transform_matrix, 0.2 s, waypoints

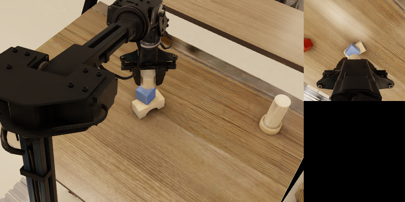R 345 98 108, 0 1 -100, 61 -79 -1, 28. Camera 16 -145 599, 48 34 -81, 58 -81 0
matrix: 0.795 0.607 -0.004 0.345 0.607 -0.795 0.007 0.098 0.001 -0.008 -1.000 0.108; gripper: 0.028

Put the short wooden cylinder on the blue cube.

matrix: 0.786 0.618 0.001 0.326 0.618 -0.786 0.000 0.128 0.001 0.000 -1.000 0.119; gripper: 0.000
